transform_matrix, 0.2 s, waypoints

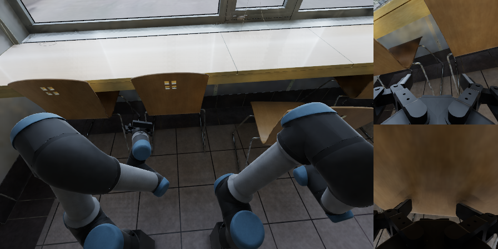R 409 -680 -197, 87 -3 -50, -4 -100 0, 85. L 548 196 -138, 86 25 -44, 7 -92 -38, 85. Camera -90 -42 600, 65 -4 -76, -8 -100 -2
right matrix: 0.497 -0.039 0.867 0.409 -0.022 -0.999 -0.032 -0.680 0.867 -0.003 -0.498 -0.197; gripper: 0.085
left matrix: 0.502 0.067 0.862 0.548 -0.301 -0.921 0.247 0.196 0.811 -0.383 -0.442 -0.138; gripper: 0.085

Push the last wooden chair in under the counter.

right matrix: 0.497 -0.025 0.867 0.426 -0.015 -1.000 -0.020 -0.691 0.867 -0.003 -0.498 -0.196
left matrix: 0.501 0.069 0.863 0.548 -0.300 -0.921 0.248 0.196 0.812 -0.383 -0.441 -0.138
